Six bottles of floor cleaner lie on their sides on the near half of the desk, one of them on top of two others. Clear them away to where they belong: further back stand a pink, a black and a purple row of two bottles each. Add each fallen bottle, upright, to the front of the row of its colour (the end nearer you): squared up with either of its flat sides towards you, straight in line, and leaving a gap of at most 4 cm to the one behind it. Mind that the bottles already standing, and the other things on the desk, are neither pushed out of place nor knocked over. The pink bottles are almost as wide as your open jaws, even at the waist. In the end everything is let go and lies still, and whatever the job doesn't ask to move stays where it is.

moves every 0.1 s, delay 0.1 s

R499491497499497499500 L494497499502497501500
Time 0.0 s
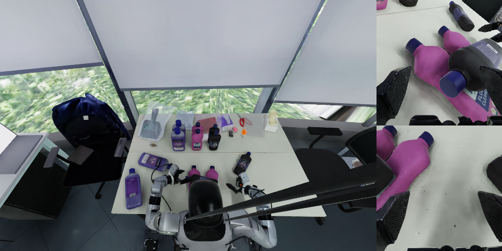C550 R566739339451560563586522546084e588709267 L499734348587533537549456424084e455722285

R498481494498494497500 L489493498503495501500
R486462490496485494489 L476484496507488502500
R476449487494478492489 L466476495510483503500
R464451487492474490485 L455469494513476505500
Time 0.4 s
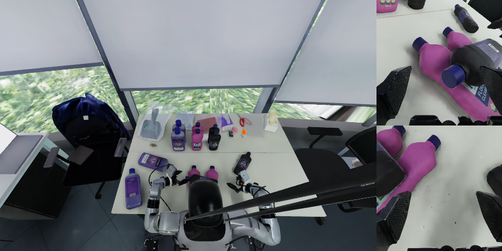C550 R562728337447565554580517558074e591704274 L492731346581533549559461429084e455722280

R457461487489475490490 L450463496514472506500
R457478490489479492486 L447461497513468507500
R461493488487482492490e497471546 L445459498511466508500
R465504491487486493490e494472537 L447462499508466508500
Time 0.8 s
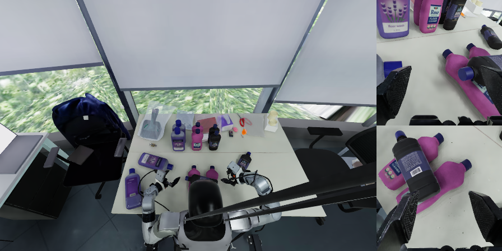C550 R547715336442574534562512578057e593694293 L474718344554529579584477451084e456723272

R463504495488487494494 L450467500504467508500
R454507499489486495500 L460475502502472507500
R451511501489486493500 L467483503499476506500e493495525
R446517504489485491500e458487549 L476490506498480505500e488491515
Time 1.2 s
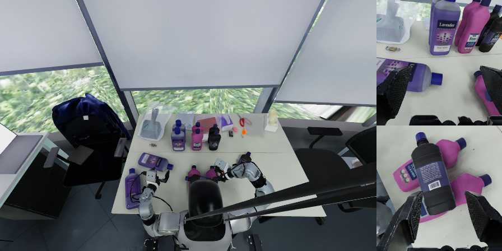C550 R531714337443580518547514587052e585687308 L459706346519526595598487483084e457724279

R443520508490485491500e447488546 L486491509498484504500
R442523514492487491500 L495492515499486504500
R443525518494488491500 L502495520499487506500
R453522520497492493500 L506500518498491507500e497496510
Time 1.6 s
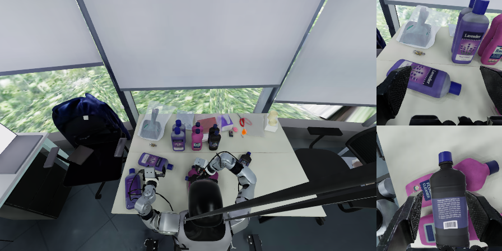C550 R508721338448586496529522593052e567683323 L455702351498526597600494504084e455722285

R462519521499494494500 L507503516499493506500e496496502
R478512516500498496500e471487504 L505503509499497503500
R488504511 L501502505
R498500506
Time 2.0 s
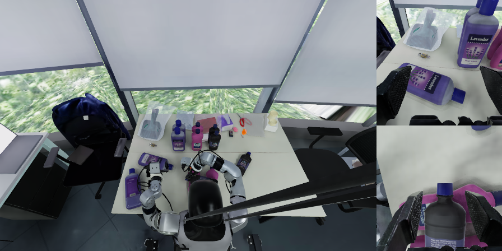C550 R499727344454589493526521594052e554681327 L457702354492526596600499509084e454721287

R497497502 Le494497495
R496495502 L499501501e494497495
R497495502
R497495501
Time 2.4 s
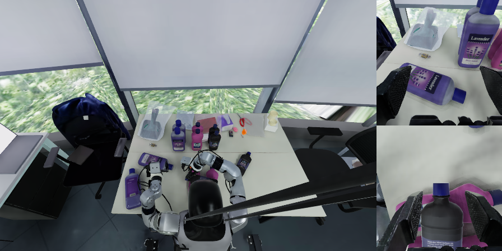C550 R498727344454589493526521594052e553680327 L457702354491526596600499509084e453720286

R498496501
R498497501
R499498501
hold
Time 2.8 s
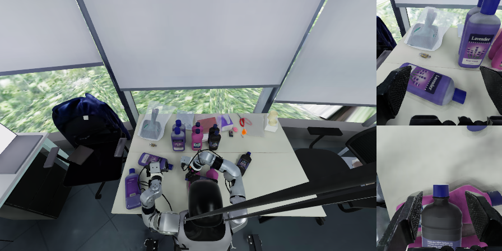C550 R498727344454589494526520594052e553680327 L457702355491526596600499509084e453720286

hold
hold
R497508498501499500500
R494517496502499500500
R491526495503499500500
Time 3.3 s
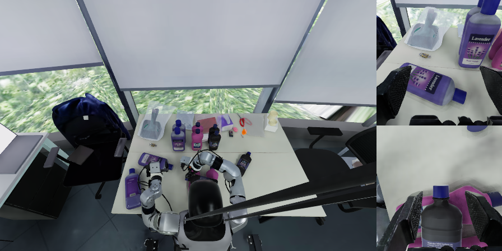C550 R497729344454589494526520594052e552682327 L457702355491526596600499510084e453720286

R491528495504499500500
R491526497503499500500
R492525498
R494519500
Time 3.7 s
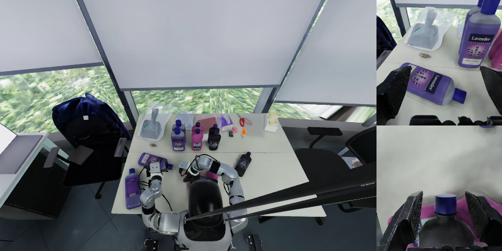C550 R493738341453588495525519595052e551687326 L457702355491527596600499509084e453720286

R498514502
R500508502
R501505500
R501503500501500499460
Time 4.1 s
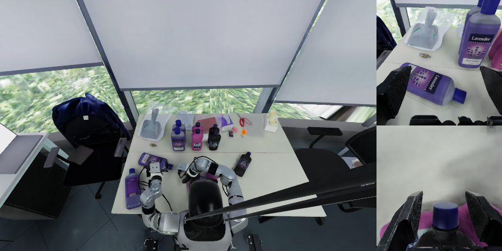C550 R493741342453588496525518595052e550689326 L457702355491527596600499509084e453720286

R501503499500500499460
R501503499500500500461
R501503498500500500472
R501502498500500500472
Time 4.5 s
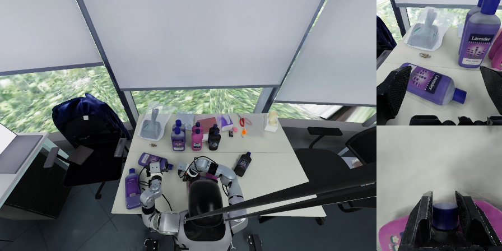C550 R493741342453588497526517595028e550689326 L457702355491527596600499509084e453720286

R501502499500500499472
R501498499500500502490
R502493499501500504490
R503482500502500510490
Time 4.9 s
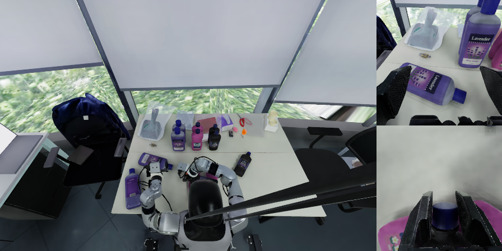C550 R493741342452588497525517595028e552690325 L457702355491527596600499509084e453720286

R504471502504501515490
R503462504506503520490
R503456507508505523490
R506454509509507523490
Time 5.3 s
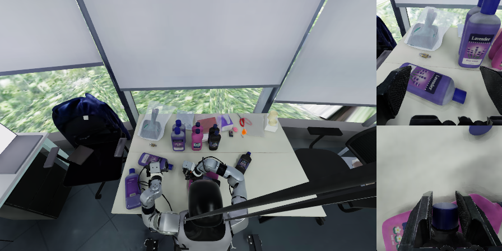C550 R497733344438578504528517595028e563692323 L457702355491527596600499509084e453720286

R508453510510508523490
R511453510511508523490
R511452508511508524490
R515452508513509524490
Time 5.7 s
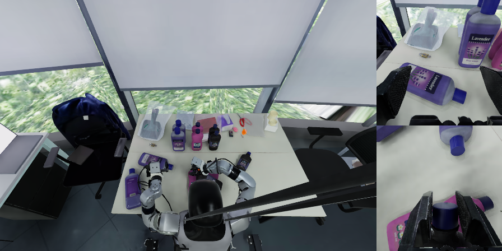C550 R504721347424562519535515592028e576694316 L457702355491527596600499509084e453720286

R516452506513509524490
R519453503515509524490
R520454501515509523490
R522454498516508523490
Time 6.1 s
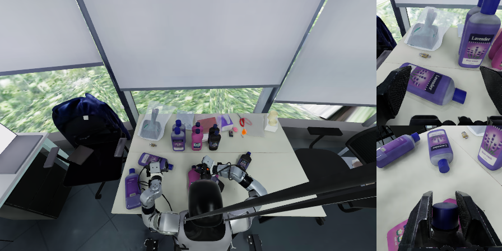C550 R512712348416540537545514588028e586697304 L457702355491527596600499509084e453720286

R523454496518508522490e518509460
R525455493519508522490e514510457
R526454492520509521490
R527455489522509519490
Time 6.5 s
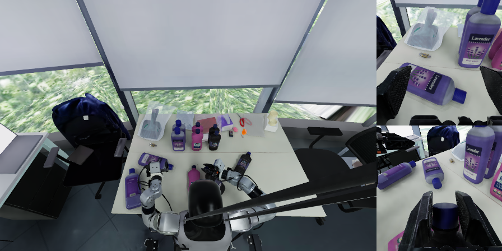C550 R522703346415515551553514584027e592700288 L457702355491527596600499509084e453720286

R528456486523509519490
R528458482524509518490
R527460479524509518490
R526466476524509516490
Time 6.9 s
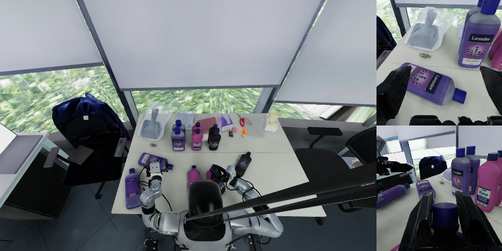C550 R533695341423489563562511578027e592704272 L457702355491527596600499509084e453720286

R525471473524509515490
R520477475521507512490
R514480477518505509490
R508486484512503505490
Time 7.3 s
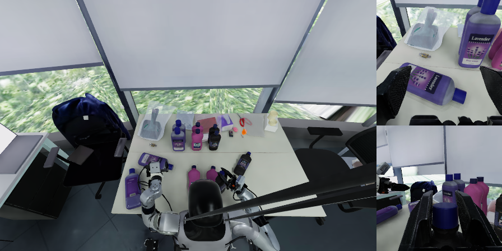C550 R540690334433465566569505573027e586708260 L457702355491527596600499509084e453720286

R504490488508501504490
R501491492506500502490
R500491494505500502490
R499493495503499502490
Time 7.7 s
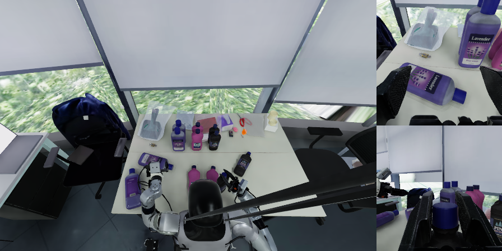C550 R542689332435461565570503571027e584709257 L457702355491527596600499509084e453720286

R499493495503499502490
R499493495503499502490
R499493495503499502490
R499494496502499502490
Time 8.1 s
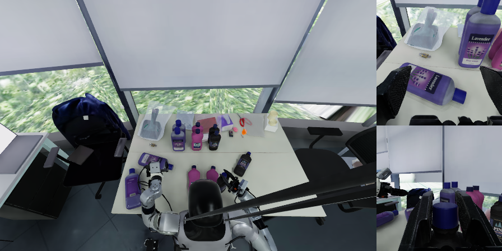C550 R542688332435460565570502571027e584709257 L457702355491527596600499509084e453720286

R499495497
R499497498
hold
hold
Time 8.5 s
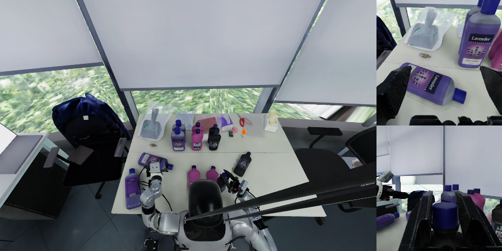C550 R542687331435458564569502572027e584709257 L457702355491527596600499509084e453720286

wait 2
R500496501
R500493501
R501488511500504500490
R503485521500508500490
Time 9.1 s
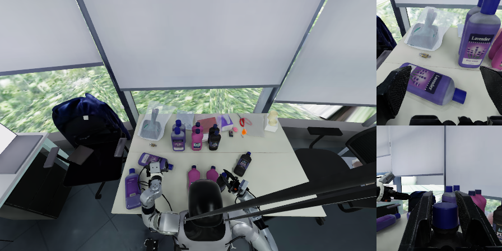C550 R541685332436458564570502572027e585709260 L457702355491527596600499509084e453720286

R504487540501514500490
R505492553500519500490
R506501565499524500490
R507510571497527500490
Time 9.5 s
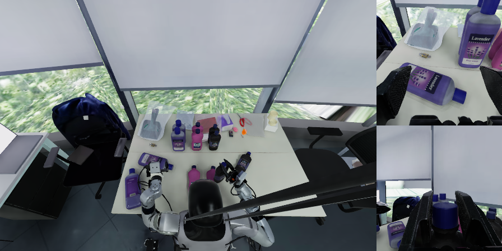C550 R542679348450454573582502558027e584714273 L457702355491527596600499509084e453720286

R507517572498527499490
R507521571498527498490
R506526566499525498490
R504528562499523497490
